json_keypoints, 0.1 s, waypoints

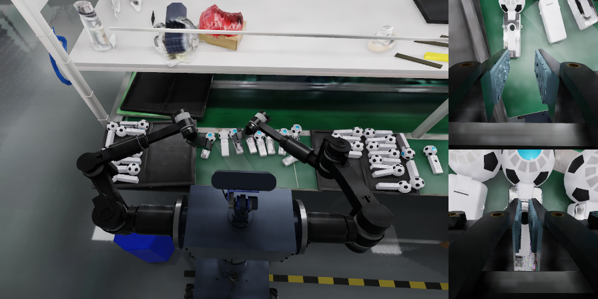R 602 -1 60, 39 15 -91, 36 -93 0, 7. L 461 172 198, 37 -8 -93, -21 -98 0, 26. Camera -199 33 1321, 50 3 -86, 5 -100 -1
{"right": {"points": [554.8, -18.9, 168.8, 597.2, 11.5, 59.9, 606.9, -13.5, 60.0]}, "left": {"points": [416.9, 181.3, 308.8, 456.3, 149.5, 197.6, 466.1, 194.8, 197.8]}}

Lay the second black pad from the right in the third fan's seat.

{"right": {"points": [556.9, -18.8, 166.9, 599.3, 11.3, 57.9, 608.7, -13.1, 58.0]}, "left": {"points": [416.7, 181.7, 309.1, 456.2, 148.9, 198.0, 466.6, 196.4, 198.3]}}
